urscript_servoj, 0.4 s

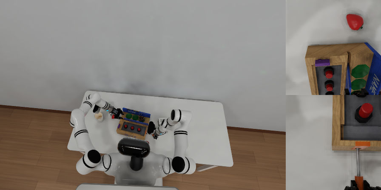R joints 92 88 -35 88 18 4 -96, 292 -127 45, 4 20 -98, 98 -21 0, 15. L joints -66 -73 157 43 41 66 -254, 407 155 172, 0 -51 -86, 97 -21 12, 27. Camera -112 -28 1396, 51 1 -86, 4 -100 1
servoj([1.5972, 1.5305, -0.6139, 1.5317, 0.3210, 0.0660, -1.6811]) # right
rq_move(193) # right
servoj([-1.1454, -1.2807, 2.7465, 0.7485, 0.7098, 1.1523, -4.4308]) # left
rq_move(143) # left

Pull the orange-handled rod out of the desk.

servoj([1.4373, 1.3650, -0.5922, 1.5993, 0.2198, 0.0450, -1.7966]) # right
rq_move(202) # right
servoj([-1.1461, -1.2793, 2.7449, 0.7458, 0.7080, 1.1545, -4.4269]) # left
rq_move(139) # left
